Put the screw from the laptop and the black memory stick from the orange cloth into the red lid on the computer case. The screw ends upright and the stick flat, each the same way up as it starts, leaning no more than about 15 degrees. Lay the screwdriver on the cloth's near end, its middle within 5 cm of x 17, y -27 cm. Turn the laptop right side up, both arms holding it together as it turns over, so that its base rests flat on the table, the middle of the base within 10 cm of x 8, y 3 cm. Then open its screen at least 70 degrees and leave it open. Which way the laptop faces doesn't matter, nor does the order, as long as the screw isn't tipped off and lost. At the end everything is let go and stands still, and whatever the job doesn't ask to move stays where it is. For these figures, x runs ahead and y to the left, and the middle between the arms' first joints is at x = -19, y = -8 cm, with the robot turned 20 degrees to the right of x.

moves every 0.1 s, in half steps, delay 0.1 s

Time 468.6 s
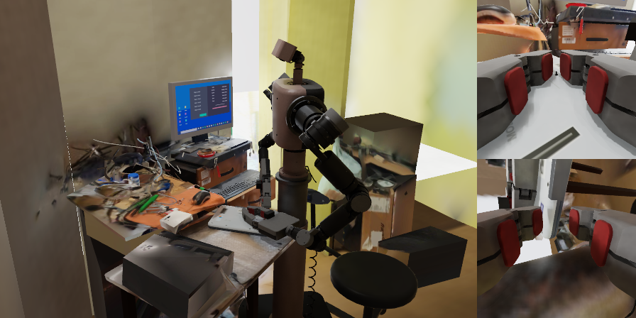C520 R535721692500547412500588547046e574663828 L511715678435505576576500565019e610661591

hold
hold
hold
hold
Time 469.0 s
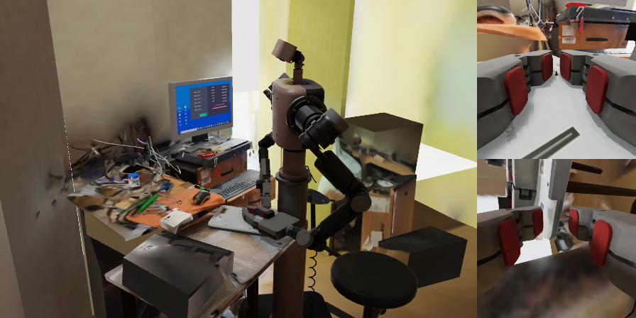C520 R535721692500547412500588547044e574663828 L511715678435505576576500565019e610661591

hold
hold
hold
hold
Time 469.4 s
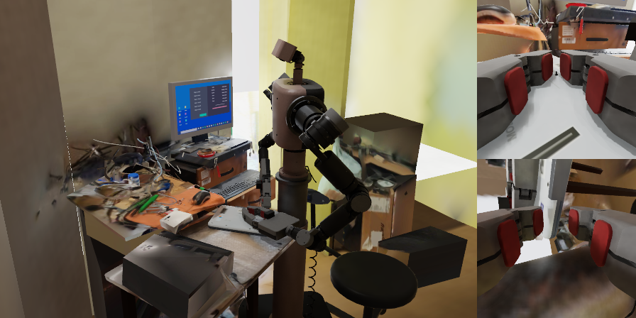C520 R535721692500547412500588547045e574663828 L511715678435505576576500565019e610661591

hold
hold
hold
hold
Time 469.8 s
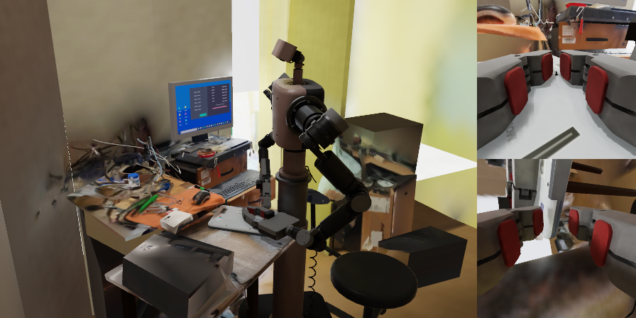C520 R535721692500547412500588547043e574663828 L511715678435505576576500565019e610661591

hold
hold
hold
hold
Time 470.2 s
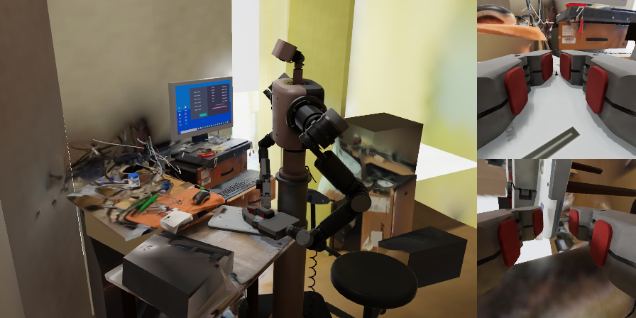C520 R535721692500547412500588547044e574663828 L511715678435505576576500565019e610661591

hold
hold
hold
hold
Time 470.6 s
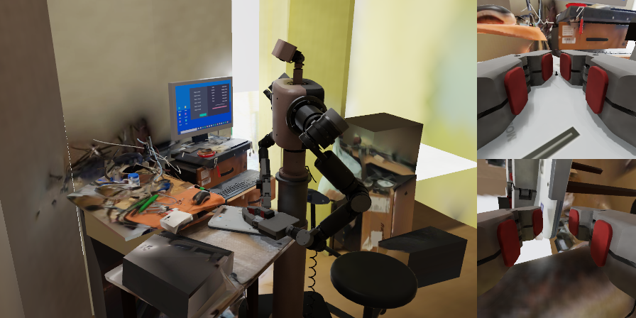C520 R535721692500547412500588547044e574663828 L511715678435505576576500565019e610661591

hold
hold
hold
hold
